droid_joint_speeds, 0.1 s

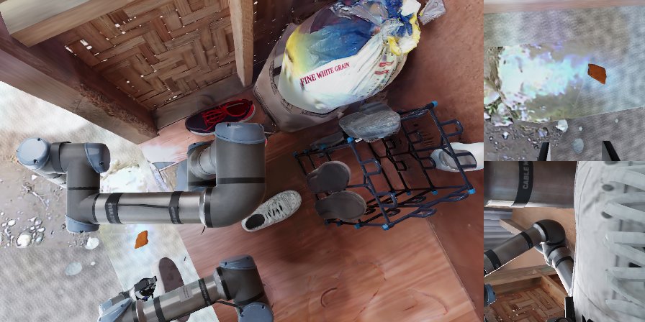R joints 85 -171 -75 -163 75 259, -316 21 7, 66 20 72, 75 -25 -61, 6. L joints 66 -72 -115 -80 105 160, -311 420 274, -15 -22 -96, -5 -97 23, 43. Camera 143 207 1368, 3 7 -100, 90 -43 0

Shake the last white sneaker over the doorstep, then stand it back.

[-0.07, 0.51, -0.17, 0.40, -0.08, -0.27, 0.99, 0.00, 0.00, 0.00, 0.00, 0.00, 0.00, 0.50]
